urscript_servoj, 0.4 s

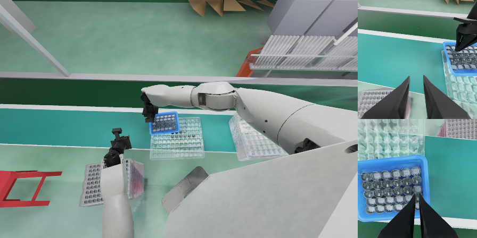R joints -51 -20 76 47 19 30 72, 613 -85 93, -28 19 -94, 58 82 0, 8. L joints 1 19 -20 -90 8 34 15, 592 118 144, 65 -39 -65, -52 -86 0, 29. Torso joints -158. Base. Head -38 63. Camera 185 10 900, 35 -27 -89, -62 -78 -1
servoj([-0.8899, -0.3445, 1.3260, 0.8259, 0.3305, 0.5323, 1.2598]) # right
rq_move(233) # right
servoj([0.0189, 0.3283, -0.3452, -1.5733, 0.1434, 0.5967, 0.2594]) # left
rq_move(173) # left
set_torso([-0.158])
set_base([0.000, 0.000, 0.0000])
set_head([-0.6604, 1.1010])

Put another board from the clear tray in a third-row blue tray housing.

servoj([-0.8834, -0.3382, 1.3306, 0.8164, 0.3367, 0.5341, 1.2496]) # right
rq_move(255) # right
rq_move(170) # left
set_base([0.000, 0.000, -0.0007])
set_head([-0.6604, 1.1029])
